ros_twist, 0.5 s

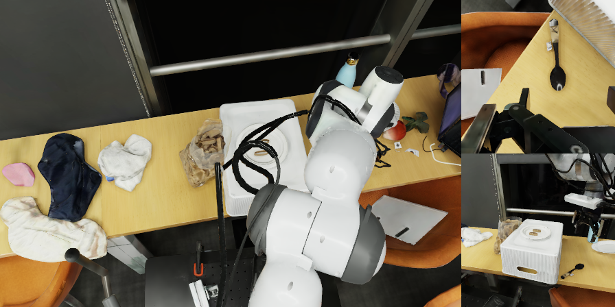R 584 -323 209, -7 6 -100, 69 72 0, 83. Camera 82 55 1188, 46 -2 -89, -5 -100 0

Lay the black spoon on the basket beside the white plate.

twist: {linear: {x: 0.001, y: 0.013, z: -0.124}, angular: {x: 0.02, y: 0.01, z: 0.08}}
gripper: {position: 0.083}
